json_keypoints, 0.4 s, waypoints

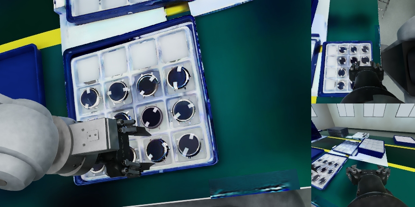R 296 -344 166, 77 21 -60, 27 -96 1, 102. L 183 -4 48, 0 -23 -97, -100 0 0, 51. Camera 114 -225 697, 22 29 -93, -12 -94 -32
{"right": {"points": [203.3, -369.3, 237.8, 279.1, -285.1, 165.2, 312.4, -402.3, 166.3]}, "left": {"points": [183.5, 23.7, 164.7, 148.0, -3.5, 47.8, 219.0, -3.7, 47.8]}}

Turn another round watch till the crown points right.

{"left": {"points": [197.8, 79.6, 162.9, 149.3, 61.0, 49.3, 211.5, 29.7, 49.2]}}
